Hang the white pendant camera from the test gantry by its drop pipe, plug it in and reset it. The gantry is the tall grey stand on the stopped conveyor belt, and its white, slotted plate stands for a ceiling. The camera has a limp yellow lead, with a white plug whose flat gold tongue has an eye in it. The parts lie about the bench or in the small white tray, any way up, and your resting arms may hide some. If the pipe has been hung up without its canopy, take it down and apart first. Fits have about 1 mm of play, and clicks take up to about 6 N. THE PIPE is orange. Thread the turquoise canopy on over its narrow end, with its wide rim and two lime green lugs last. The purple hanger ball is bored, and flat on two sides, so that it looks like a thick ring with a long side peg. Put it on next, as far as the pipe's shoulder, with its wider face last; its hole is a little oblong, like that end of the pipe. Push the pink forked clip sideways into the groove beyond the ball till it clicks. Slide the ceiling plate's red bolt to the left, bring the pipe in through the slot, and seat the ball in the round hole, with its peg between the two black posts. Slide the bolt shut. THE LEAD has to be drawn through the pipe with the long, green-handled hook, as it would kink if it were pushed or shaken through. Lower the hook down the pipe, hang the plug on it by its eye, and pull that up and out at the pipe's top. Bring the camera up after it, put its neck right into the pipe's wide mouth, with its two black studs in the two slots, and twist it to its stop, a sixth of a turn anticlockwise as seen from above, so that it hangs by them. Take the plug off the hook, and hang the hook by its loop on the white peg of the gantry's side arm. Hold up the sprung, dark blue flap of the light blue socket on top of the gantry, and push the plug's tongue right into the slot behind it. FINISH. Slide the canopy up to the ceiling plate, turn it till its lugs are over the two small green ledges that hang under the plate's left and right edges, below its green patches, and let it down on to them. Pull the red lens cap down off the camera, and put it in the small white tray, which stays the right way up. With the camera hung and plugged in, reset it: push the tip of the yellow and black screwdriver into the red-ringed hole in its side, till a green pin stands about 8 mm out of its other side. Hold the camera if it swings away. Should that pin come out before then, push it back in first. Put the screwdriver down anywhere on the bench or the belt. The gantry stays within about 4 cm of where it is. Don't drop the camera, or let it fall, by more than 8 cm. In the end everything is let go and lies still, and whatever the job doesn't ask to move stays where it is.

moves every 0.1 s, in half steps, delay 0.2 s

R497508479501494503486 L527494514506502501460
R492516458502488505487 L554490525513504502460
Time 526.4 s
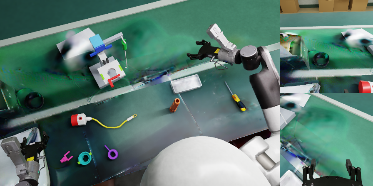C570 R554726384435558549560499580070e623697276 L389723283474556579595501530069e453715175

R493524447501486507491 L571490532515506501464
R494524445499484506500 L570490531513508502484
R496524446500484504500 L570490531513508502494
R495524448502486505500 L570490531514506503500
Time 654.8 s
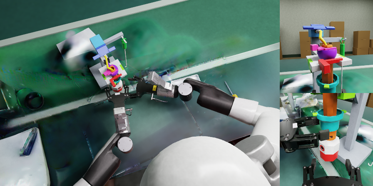C570 R478739343405523520520501598068e609699295 L469720339484500599599499516060e432704213

L495498518
L492498516
L495496515
L495496515
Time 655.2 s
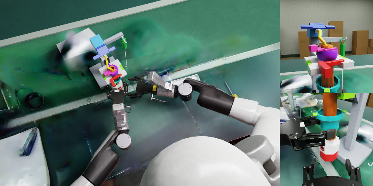C570 R478739343405523520520501598068e609699295 L468720342485500599599500515060e432704215

L496498512
L496498507
L496498503
L497498501
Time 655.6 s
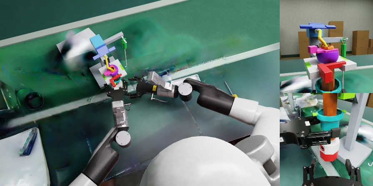C570 R478739343405523520520501598068e609699295 L468720345485500599599500515060e433704217

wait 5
L500500500500500500460
L500500500500500500460
L500500500500500500460
L500500500500500500460
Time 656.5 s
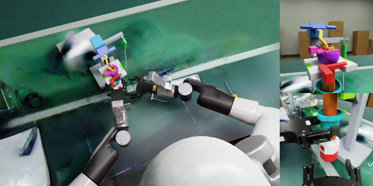C570 R478739343405523520520501598068e609699295 L467720345485500599599499515045e433704217

L500500500500500500460
L500500500500500500460
hold
hold
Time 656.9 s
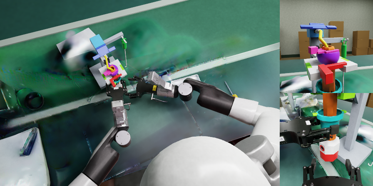C570 R478739343405523520520501598068e609699295 L467720345485500599599499515041e432704217

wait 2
L500486500500512500490
L501474498499522502490
L493464496498526504490
L494462499499528502490
L493460501501518503490
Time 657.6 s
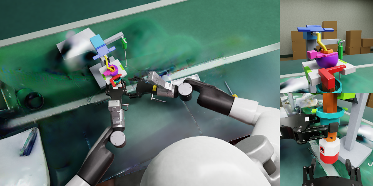C570 R478739343405523520520501598068e609699295 L468717344496501600600499504041e428701215

L493462501504508502490
L500474500502518501490
L500488500500530500490
L495490502502534501490e479480487
